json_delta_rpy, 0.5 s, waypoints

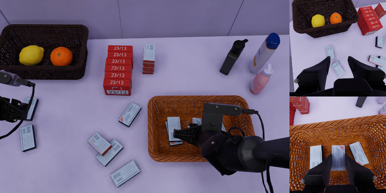R 262 -180 47, 54 -1 -84, -10 -99 -5, 35. L 305 321 135, 48 -15 -86, -29 -96 1, 54. Camera 32 -19 685, 47 -1 -88, -1 -100 0

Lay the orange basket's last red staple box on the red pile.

{"right": {"position": {"x": 28.7, "y": 35.5, "z": 63.9}, "rotation": {"roll": 18.4, "pitch": -4.4, "yaw": 1.9}, "grip": 0.33}, "left": {"position": {"x": 0.1, "y": -0.1, "z": -0.3}, "rotation": {"roll": 0.1, "pitch": 0.0, "yaw": 0.0}}}
